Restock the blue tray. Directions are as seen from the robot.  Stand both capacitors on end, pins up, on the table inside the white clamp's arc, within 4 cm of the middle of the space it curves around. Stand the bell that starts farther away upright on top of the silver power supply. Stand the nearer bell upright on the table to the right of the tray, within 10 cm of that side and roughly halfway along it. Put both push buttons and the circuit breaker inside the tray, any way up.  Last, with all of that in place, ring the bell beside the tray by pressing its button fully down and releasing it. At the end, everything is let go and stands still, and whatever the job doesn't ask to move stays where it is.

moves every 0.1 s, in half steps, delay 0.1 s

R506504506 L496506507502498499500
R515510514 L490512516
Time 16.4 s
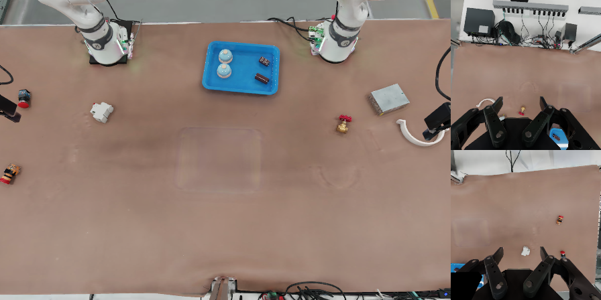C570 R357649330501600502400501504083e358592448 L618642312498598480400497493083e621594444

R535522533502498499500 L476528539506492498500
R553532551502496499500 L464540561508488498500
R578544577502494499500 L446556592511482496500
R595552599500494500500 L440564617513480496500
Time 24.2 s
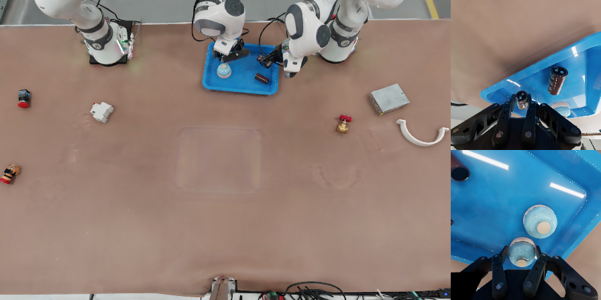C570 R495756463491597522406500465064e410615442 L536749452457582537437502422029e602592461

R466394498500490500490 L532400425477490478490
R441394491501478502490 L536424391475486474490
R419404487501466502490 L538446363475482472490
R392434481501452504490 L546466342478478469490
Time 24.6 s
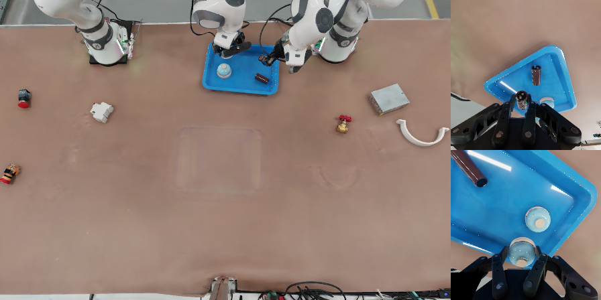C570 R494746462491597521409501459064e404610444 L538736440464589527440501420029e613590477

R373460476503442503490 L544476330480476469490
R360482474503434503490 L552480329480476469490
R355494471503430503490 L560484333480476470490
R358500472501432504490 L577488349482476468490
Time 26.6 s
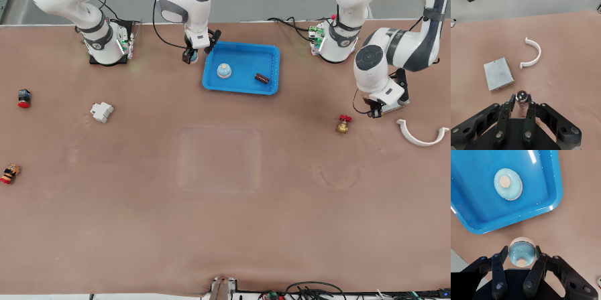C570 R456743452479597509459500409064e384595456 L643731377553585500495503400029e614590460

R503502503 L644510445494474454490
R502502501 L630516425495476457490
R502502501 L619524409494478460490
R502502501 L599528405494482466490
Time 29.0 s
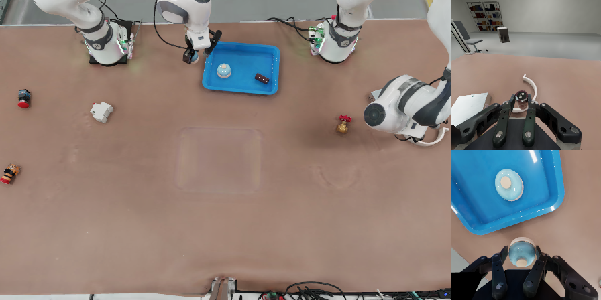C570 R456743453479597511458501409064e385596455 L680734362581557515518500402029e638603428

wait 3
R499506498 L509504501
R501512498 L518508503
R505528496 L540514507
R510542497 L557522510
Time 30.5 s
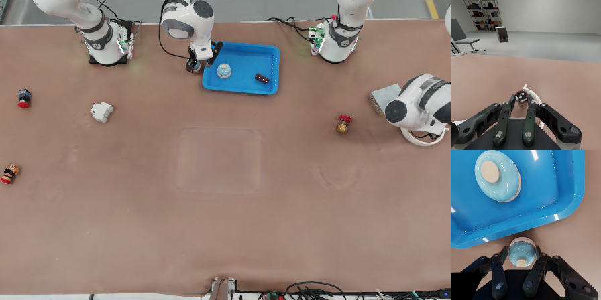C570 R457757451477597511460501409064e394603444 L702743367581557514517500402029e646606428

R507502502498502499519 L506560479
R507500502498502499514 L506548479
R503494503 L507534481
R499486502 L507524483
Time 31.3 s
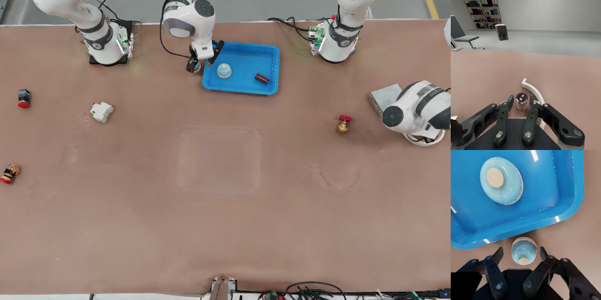C570 R459754452478597511459501409083e393602445 L703750367580558514518500402044e650611424

R418406450495516497500 L499510490501498498509
R390418429491520499500 L493502496
R364440406489528499500 L479476500
R352456393489532499500 L468454504
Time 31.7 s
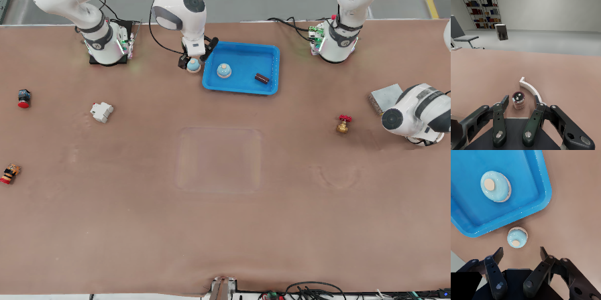C570 R452742446481597514451503413083e382595456 L702751365580558514517500402060e650612422

R352468380491536497500 L443430511501500502500
R357472374493538496500 L417410523500500508500
R368476369493538496500 L389404540501506516500
R377480370494538495500 L371404556501512525500
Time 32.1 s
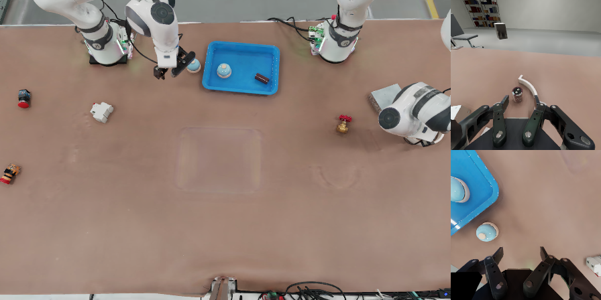C570 R432738427484598514436500423083e373591468 L695747362579560513517498401060e646608425

R378482376494538495500 L350420571500516535500
R377486379494536495500 L340434580500520540500
R367488386494534495500 L335446576499522544500
R360488392493532496500 L334456567499522544500
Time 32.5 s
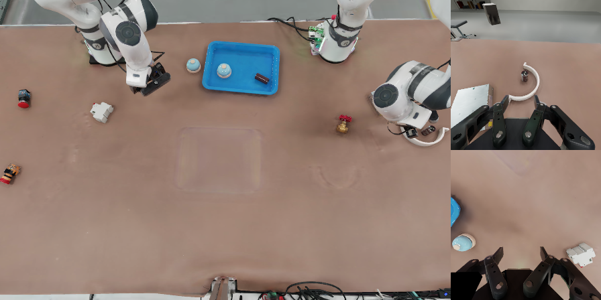C570 R415735407489598515422501438083e369590468 L672739366566575506509500400060e634597438

R349488404491532499500 L333462549501522544500
R344490414491532499500 L331468535501524544500
R338490428491532499500 L329474523501524544500
R335490438491532499500 L329478521501524544500
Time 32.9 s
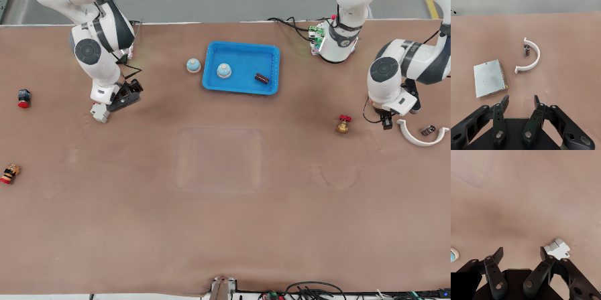C570 R394734391494599515412502453083e365590465 L645735371545589500498501400060e621591452

R331490445492534500500 L330482525502524541500
R332492449492534500500 L331484529502522541500
R335492446492536500500 L335488534502522541500
R341494438492536500500 L338490539502522541500
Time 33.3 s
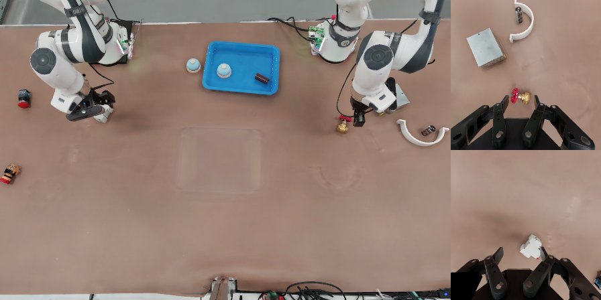C570 R368733381497599512404501471083e361590463 L616734372523597499487502401060e615590459

R347498423492536500495 L343492546504522541500
R353504409494536500495 L344492550504520541500
R356512398496536499495 L346494558506520540504
R356518391498536499500 L347496561507520542500
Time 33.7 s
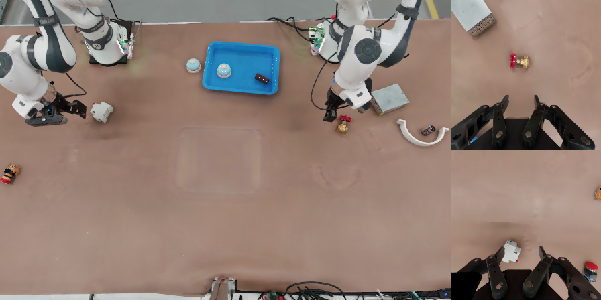C570 R345731371499600507400500491078e357590458 L589734378501600502476502403060e613590462

R355522388498536501500 L352500570508520541505
R357522387498536501500 L354504578510520541500
R357522389498538501500 L365510593512520540500
R359520388498540501500 L373514606514520540500
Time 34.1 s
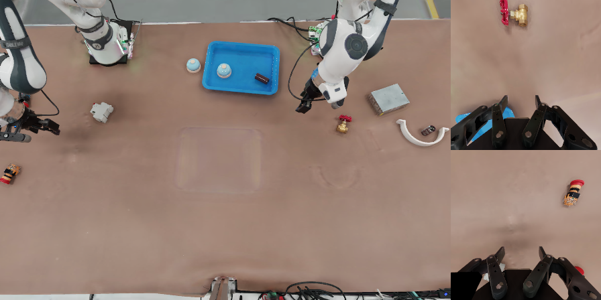C570 R323732355500600504400500509078e350594444 L564734389480598508466501406064e611590463

R362520390498540499500 L392518625516518537500
R364520389498542499500 L406518637516518537500
R373520392497540497500 L427518644514516533500
R380522396497538497500 L442518645514516531500
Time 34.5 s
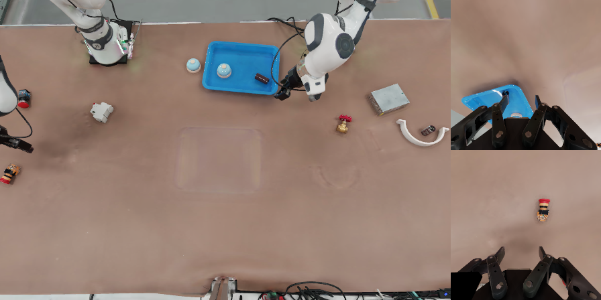C570 R301734340498600502404498528078e343602430 L546736407463591519457501410064e610590463

R399522408496534495500 L460514629510514526500
R415522419496530495500 L472512613509512522500
R448516445498520494500 L486506571505506515500
R475510466500514494500 L495502539501502510500
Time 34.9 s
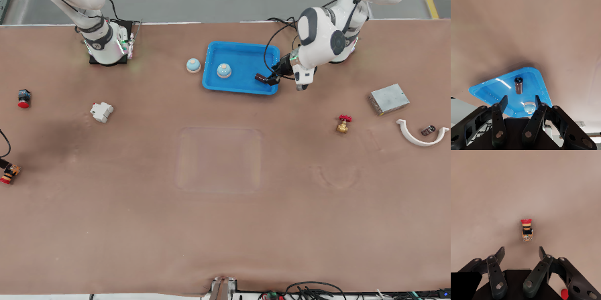C570 R285736328498600500409498542078e336610420 L538739426454584528450502413064e609590465

R494504481500508494500 L500498515500500508500
R503500491498506494500 L502496508498500507500
R506498494498506494500 L504496505498500507500
R508498498498506494500 L504496505498498507500
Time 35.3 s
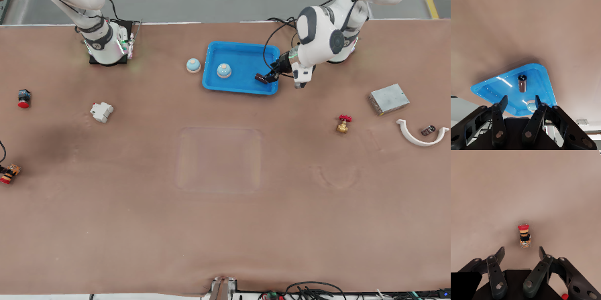C570 R282737325498600500410498544078e334614417 L538739429453583530449502414064e608590465

R506498498499504496500 L506498505
L505496503
L504496501
L501494498
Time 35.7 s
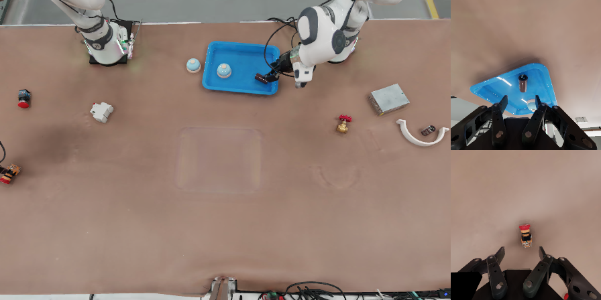C570 R283737325500600500411500546078e334614417 L538740430451582529450500414064e608590465

L501494498
L501494498
L502496499
hold
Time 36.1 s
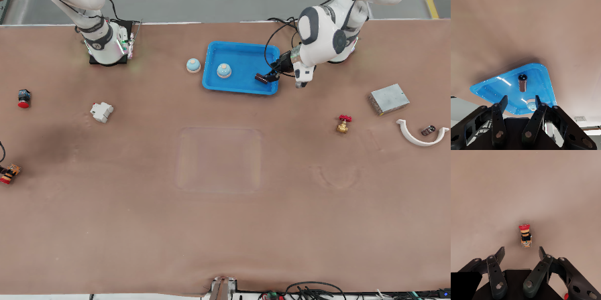C570 R283737325500600500411500547078e334614417 L538739429450582529450500413064e609590466

hold
hold
hold
hold
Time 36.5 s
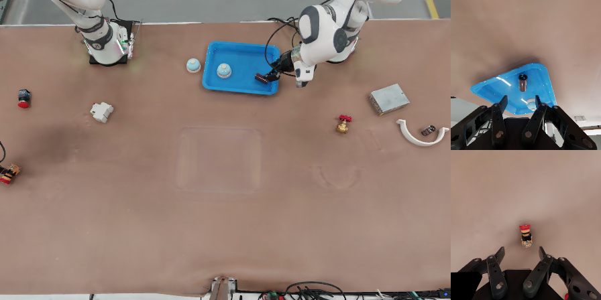C570 R283737325500600500411500546078e334614417 L538739429450582528450499413064e609590467

hold
R496508501500498500500 L498506501
R494518502500494500500 L496510499
R491540505500488500500 L494524500501502498500
R485564507500482500500 L491536499501504498500
R483582505500478500500 L489552499501506498500
R482594501499478502500 L488566495501506498500
